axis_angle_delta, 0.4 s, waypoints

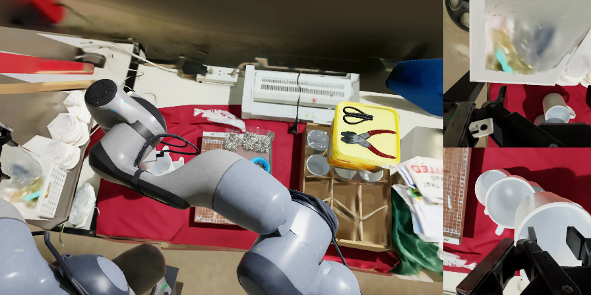R 360 338 262, 1 1 -100, -41 91 1, 41. L 219 622 350, 0 0 -100, 97 25 0, 88. Camera 70 6 1212, 35 9 -93, 25 -97 0

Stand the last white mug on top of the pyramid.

right position: 0.4 -0.2 -1.2; rotation: -0.92 0.34 0.19 0.9; gripper: 6.4
left position: 0.0 0.0 0.0; rotation: 0.52 -0.57 0.63 0.3
